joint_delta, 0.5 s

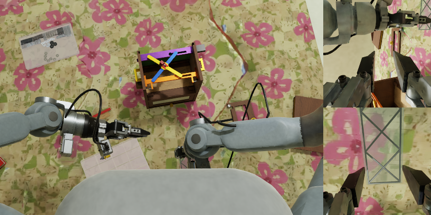R joints -11 53 -83 106 -53 7 -56, 212 -86 89, -2 8 -100, -12 99 8, 54. L joints -2 -26 90 -102 57 -28 -28, 256 53 286, -8 -92 -39, -7 40 -91, 24. Camera 97 6 1200, 26 0 -97, -2 -100 0

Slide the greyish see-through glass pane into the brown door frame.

R545430578562578560509493 L490499513499495504498501
